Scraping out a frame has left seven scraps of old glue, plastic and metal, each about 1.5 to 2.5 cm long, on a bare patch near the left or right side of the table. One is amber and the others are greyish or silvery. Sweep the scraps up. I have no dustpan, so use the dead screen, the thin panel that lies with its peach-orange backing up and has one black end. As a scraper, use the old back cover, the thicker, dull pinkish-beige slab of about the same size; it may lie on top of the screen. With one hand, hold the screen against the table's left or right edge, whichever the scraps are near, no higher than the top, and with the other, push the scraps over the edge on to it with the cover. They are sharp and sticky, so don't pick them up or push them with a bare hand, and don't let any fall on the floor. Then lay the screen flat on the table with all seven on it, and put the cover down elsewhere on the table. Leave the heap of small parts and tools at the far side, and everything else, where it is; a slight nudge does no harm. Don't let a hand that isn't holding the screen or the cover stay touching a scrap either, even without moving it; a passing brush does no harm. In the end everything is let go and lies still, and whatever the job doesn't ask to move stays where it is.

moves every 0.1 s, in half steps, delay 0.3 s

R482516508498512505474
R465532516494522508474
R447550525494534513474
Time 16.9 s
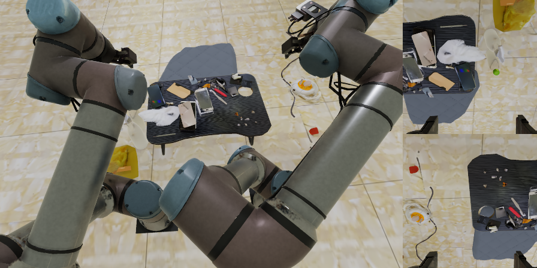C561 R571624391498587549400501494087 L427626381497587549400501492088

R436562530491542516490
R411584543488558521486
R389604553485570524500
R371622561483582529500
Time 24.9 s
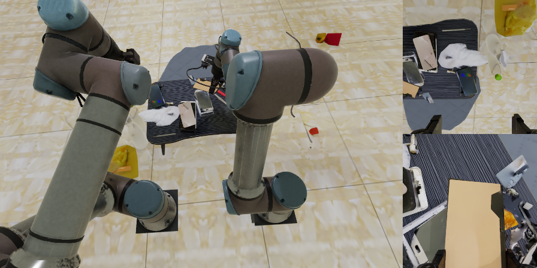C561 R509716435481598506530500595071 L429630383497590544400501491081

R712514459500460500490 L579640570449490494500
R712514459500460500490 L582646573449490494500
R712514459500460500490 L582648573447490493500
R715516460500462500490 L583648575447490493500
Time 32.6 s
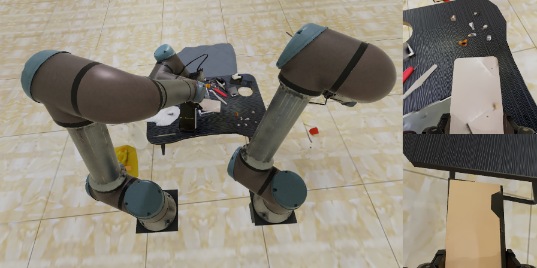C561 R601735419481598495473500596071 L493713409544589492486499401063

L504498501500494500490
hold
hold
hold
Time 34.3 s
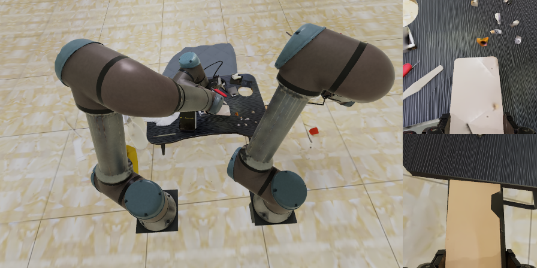C561 R597736419479598494473500596071 L505724410530595496502495400063

L579508509
L585506509
L588506510
L590504509
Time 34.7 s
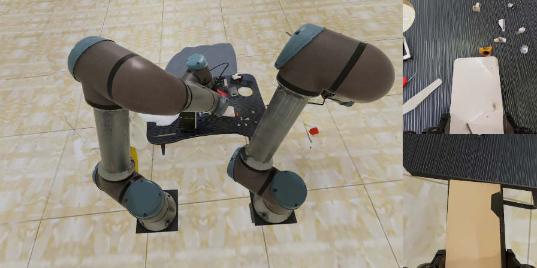C561 R597736419480598494473500596071 L512728410529595496501495400063

L592504509
L592504509
L592504509
L592504509
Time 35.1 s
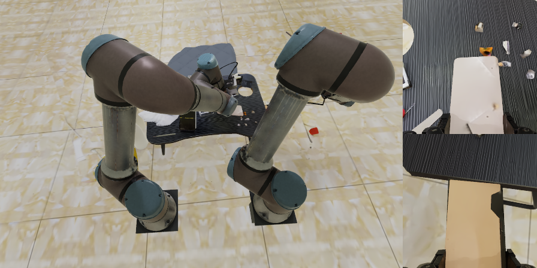C561 R597736419480598494473500596071 L523728412529595496501495400063

L590506509
L588506510
L577506507
L568506506
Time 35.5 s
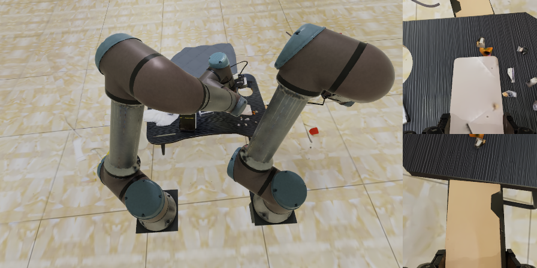C561 R597736419480598494473500596071 L534728413529595496501495400063

L546504505
L528504503
L515504501
L506504500
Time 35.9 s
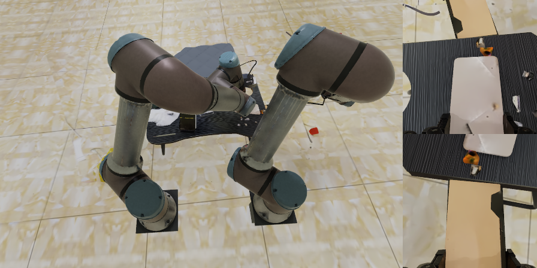C561 R597736419480598494473500596071 L543728414529595496501495400063

L502504499
L500506500
L500504500
L500504500
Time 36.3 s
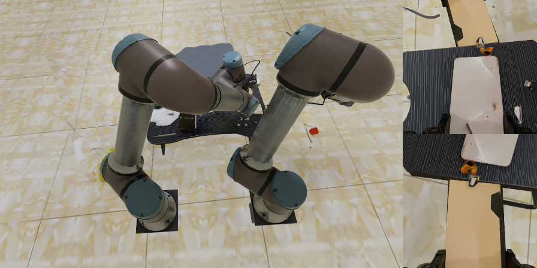C561 R597736419480598494473500596071 L547728414529595496501495400063

hold
hold
hold
hold
